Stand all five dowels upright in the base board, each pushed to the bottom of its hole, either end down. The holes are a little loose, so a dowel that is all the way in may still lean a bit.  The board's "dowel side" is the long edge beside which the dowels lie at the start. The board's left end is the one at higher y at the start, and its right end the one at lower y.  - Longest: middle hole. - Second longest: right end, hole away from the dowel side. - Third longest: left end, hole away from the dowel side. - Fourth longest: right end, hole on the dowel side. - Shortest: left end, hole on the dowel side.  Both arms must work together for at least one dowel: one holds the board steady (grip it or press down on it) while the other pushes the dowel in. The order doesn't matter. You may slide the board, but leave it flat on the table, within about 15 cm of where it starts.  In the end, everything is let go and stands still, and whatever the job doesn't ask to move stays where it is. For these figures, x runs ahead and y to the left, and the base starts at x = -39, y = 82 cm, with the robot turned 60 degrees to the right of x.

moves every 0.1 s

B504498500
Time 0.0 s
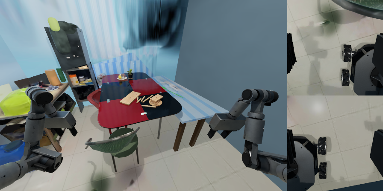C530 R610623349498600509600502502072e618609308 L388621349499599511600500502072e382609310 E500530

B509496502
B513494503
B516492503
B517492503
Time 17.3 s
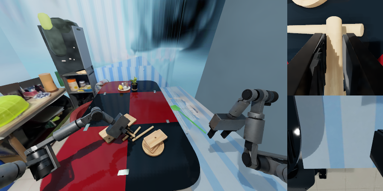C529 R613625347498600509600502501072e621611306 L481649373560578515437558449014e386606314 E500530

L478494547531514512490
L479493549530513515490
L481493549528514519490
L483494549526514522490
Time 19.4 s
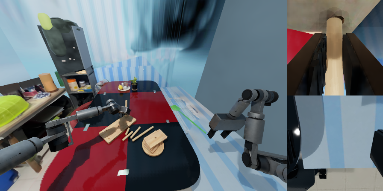C529 R613625347498600509600502501072e621611306 L462650429517580557404500529014e403585331 E500530

L499504505
L501504503
L501503503
L501504502
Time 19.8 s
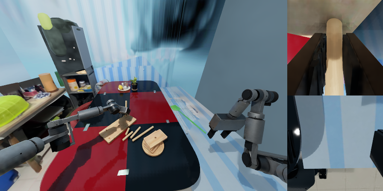C529 R613625347498600509600502501072e621611306 L462652430517580557404500529014e405585331 E500530

L501506501
L500503501
hold
hold
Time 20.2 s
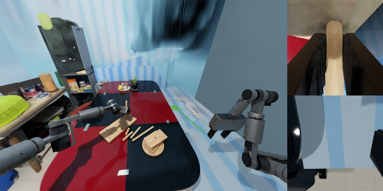C529 R613625347498600509600502501072e621611306 L463653431518580557404500529014e405586330 E500530

hold
L499501497506500499490
L499502495513500496490
L496506494514500496490
L495506494512500497490
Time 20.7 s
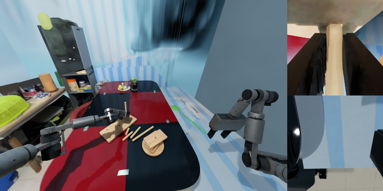C529 R613625347498600509600502501072e621611306 L463653429522567571404500529014e397593326 E500530

L498504495506501499490
L498503498
hold
hold
L499500500500500500528
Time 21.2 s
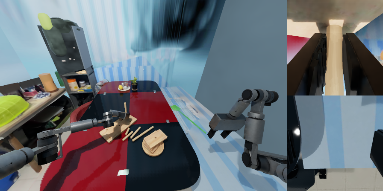C529 R613625347498600509600502501072e621611306 L463653429523565573405500530021e394596324 E500530

L499500500500500500528
L499497491500499500512
L498493482
L502490470496491489500
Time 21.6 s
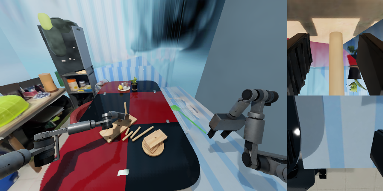C529 R613625347498600509600502501072e621611306 L462652423522566572403503526041e391598322 E500530

L504489462492481479500
L506492465490475473500
L506495472489470468500
L507495475488469467500
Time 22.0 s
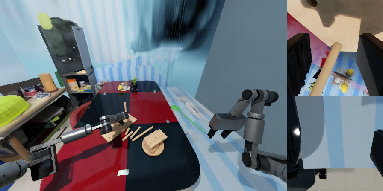C529 R613625347498600509600502501072e621611306 L463649411520567571409540488041e390606315 E500530

L508496475488469468500
L508497475489468468500
L508498475489468468500
L507499475488467468477
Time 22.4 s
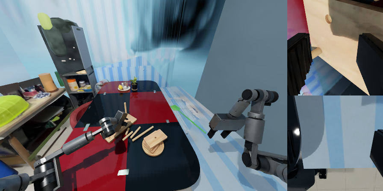C529 R613625347498600509600502501072e621611306 L466647399519571568464570438033e400616303 E500530

L507499475488467468477
L507500476489467469494e514510482
L505502478489466469500e510507485
L504502480490466470500
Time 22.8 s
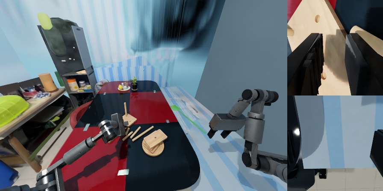C529 R613625347498600509600502501072e621611306 L468647389518573566535558426019e408621294 E500530

L504503480490465470500
L504505482490465470500e515506482
L504506484490465470500e509503487
L502507488491469475500
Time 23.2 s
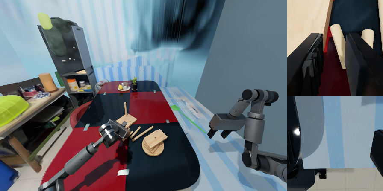C530 R613625347498600509600502501072e621611306 L470649381517576563587519455019e414624286 E500530

L502509489492473478500
L501510495496483486500e492501501
L501512500498493495500e487500506
L500507501
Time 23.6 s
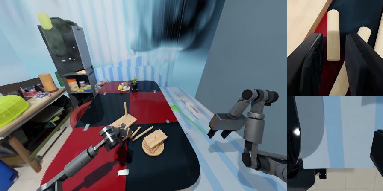C529 R613625347498600509600502501072e621611306 L470654379515577562597500475019e414624285 E500530

hold
hold
hold
L501500504
L501500507
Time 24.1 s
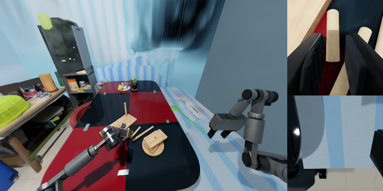C529 R613625347498600509600502501072e621611306 L470654380515577562597500475019e413624286 E500530

L503503512e489494519
L504507517e486491525
L501509514
L501511508
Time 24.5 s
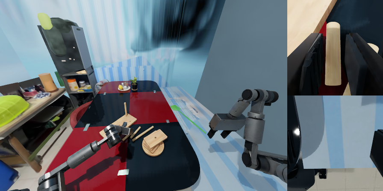C529 R613625347498600509600502501072e621611306 L472657386516577562597500475019e410621293 E500530

L501509503e488495511
L500506501e484494514
L498502502501500501480
L499500501500500500480
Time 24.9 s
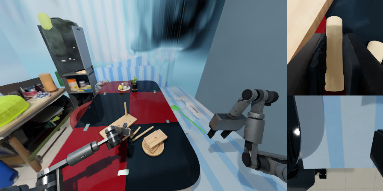C529 R613625347498600509600502501072e621611306 L472660386515577562597500476014e406620296 E500530

L500500500500500500486
L500500500500500500486
L500500500500500500486
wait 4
L499490499
L498481499
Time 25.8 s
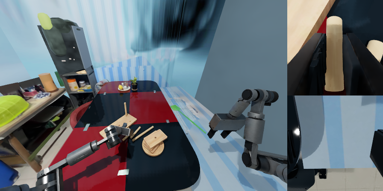C529 R613625347498600509600502501072e621611306 L471659386515577562597500476014e406620296 E500530

L494476498497490488490
L489474496493481476490e485500501
L489481495489476470490e484501500
L488488496486473468490
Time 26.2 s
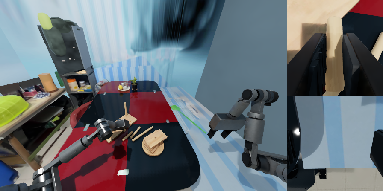C529 R613625347498600509600502501072e621611306 L467648385525577558593463508014e402620296 E500530

L488491495484472468490
L488493494482472469490e497504493
L487494494479471471490e494501500
L486494495478471472490
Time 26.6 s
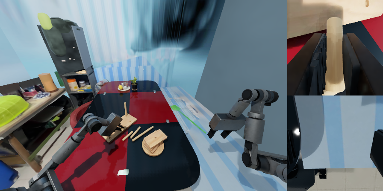C530 R613625347498600509600502501072e621611306 L461646382538579548553439559014e402622293 E500530

L485494496477471474490
L486495494475472475490e499499504
L484496495474470477490e493497508
L483497494473471479490
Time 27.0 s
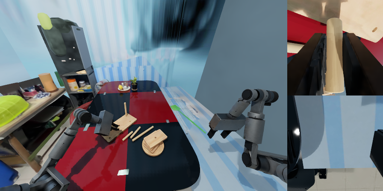C530 R613625347498600509600502501072e621611306 L455644379548580536496461592014e403622294 E500530

L483497494472471481490
L483497494470471482490
L468498490481482489490e480499503
L454500486492492496490e463503492
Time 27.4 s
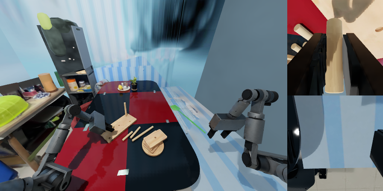C530 R613625347498600509600502501072e621611306 L444643374555580525461498592014e401621297 E500530

L464508489497496499490
L482512496
L496511499
L504509502
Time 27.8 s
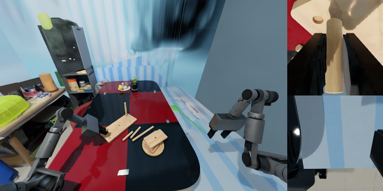C530 R613625347498600509600502501072e621611306 L436647373554580525458500591014e395623293 E500530

L503504501e493499500
Le491499500
hold
hold
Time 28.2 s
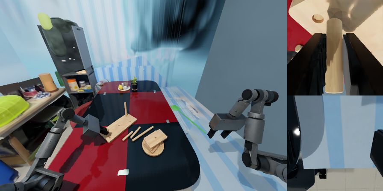C530 R613625347498600509600502501072e621611306 L437648373555580525458500591014e394623292 E500530

hold
L503502496
L505504492
L507505491
L508506491e494502492
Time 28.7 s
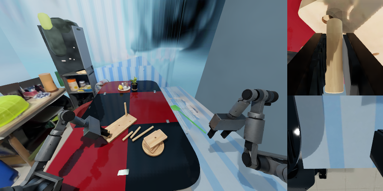C530 R613625347498600509600502501072e621611306 L440649370555580525458500591014e394624290 E500530

L506506495e490500495
L503506499
L503504501
L503504502
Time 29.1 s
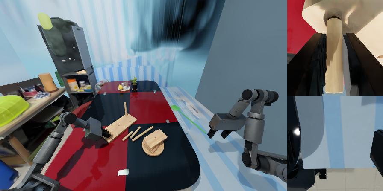C530 R613625347498600509600502501072e621611306 L442651369555580525458500591014e392624288 E500530

L502505501e491498501
L501506500e489498500
L499504499
hold
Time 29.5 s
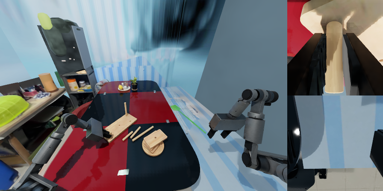C530 R613625347498600509600502501072e621611306 L442653370554580525458500591014e390624288 E500530

hold
hold
L498501499502500494490
L496502498505500488490
L494504497506500487490
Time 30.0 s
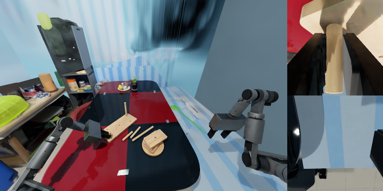C530 R613625347498600509600502501072e621611306 L441653370563572529459500591014e388625283 E500530

L494504496505500488490
L496502497502499494490e490501487
Le492499496
hold
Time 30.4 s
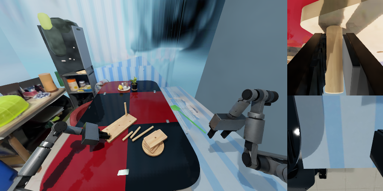C530 R613625347498600509600502501072e621611306 L440654369569565532458500591014e386626277 E500530

hold
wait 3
L500500500500500500528
L500500500500500500528
L492497497500500500512
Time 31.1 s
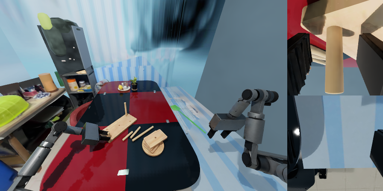C530 R613625347498600509600502501072e621611306 L440654369569565532458500591041e385626277 E500530

L484493494
L468484499501501500500e475493501
L456476506502501500500e468489509
L470478525513509508500
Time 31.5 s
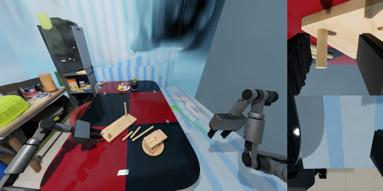C530 R613625348498600509600502501072e621611306 L426647370568565532462495592041e376623280 E500530

L491481541524518514500
L506486540527523517500
L514491536528524518500
L521495532527525519500
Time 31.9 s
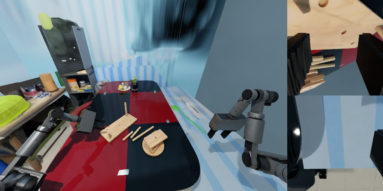C529 R613625347498600509600502501072e621611306 L430642386564568536502451587041e374617293 E500530

L525496529527525520500
L529498523527526520477
L531500518526526521477
L532502510526527522494e514497512
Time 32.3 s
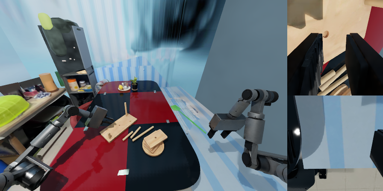C529 R613625347498600509600502501072e621611306 L442642396557571541551430550020e377614301 E500530

L534504504525528522500e514499508
L534505496524527522500
L533506490523528523500
L531508483522528524500
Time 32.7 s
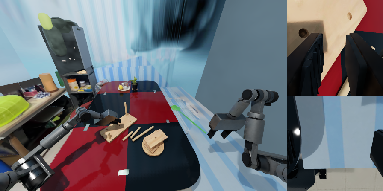C529 R613625347498600509600502501072e621611306 L456644393551574545584446495019e381613304 E500530

L529509479521528524500
L527509475520529523500
L525511470519529523500
L522513469516524520500
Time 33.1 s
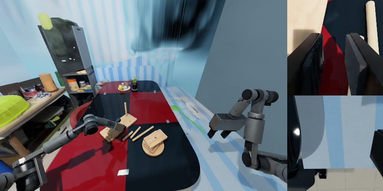C529 R613625347498600509600502501072e621611306 L466648384545576547585481450019e381612304 E500530

L520513469512519516500e506506493
L514512478507510509500e507507492
L510511488501502502500
L504506495
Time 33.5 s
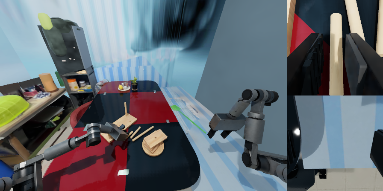C529 R613625347498600509600502501072e621611306 L472653375542577549576500435019e383615301 E500530

hold
hold
hold
L503501503
L505502506
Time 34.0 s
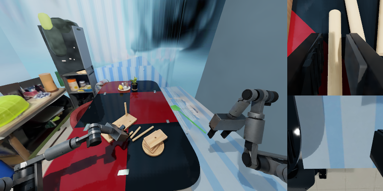C529 R613625347498600509600502501072e621611306 L473654375541577548576500435019e384615301 E500530

L508506509
L510510512
L507512509
L504512505
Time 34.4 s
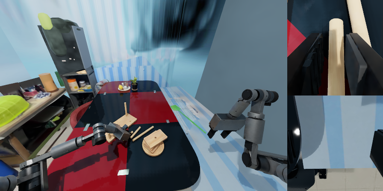C529 R613625347498600509600502501072e621611306 L476658379541577548576499435019e387615303 E500530

L502510502
L501506500
L500503500501499500480
L500500500501499500480
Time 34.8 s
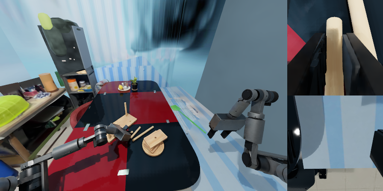C529 R613625347498600509600502501072e621611306 L477660380541576550577500436014e388615302 E500530

L500500500500500500487
L500500500500500500487
L500500500500500500487
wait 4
L499491503
L498483507500501501490
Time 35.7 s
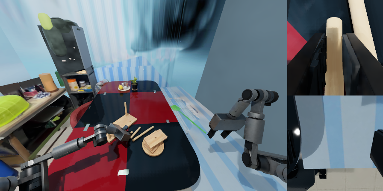C529 R613625347498600509600502501072e621611306 L476659380541577549577500436014e387614304 E500530

L496482515508514511490
L495482520515527519490
L493487521517531523490
L493490520519532525490
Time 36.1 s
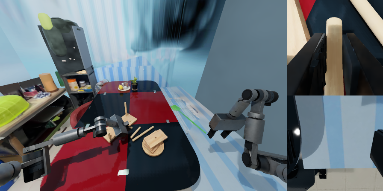C529 R613625347498600509600502501072e621611306 L475653386539578549547529417014e384605314 E500530

L493491519518533526490
L493492518517533526490
L494491519517533526490
L494492519517534527490
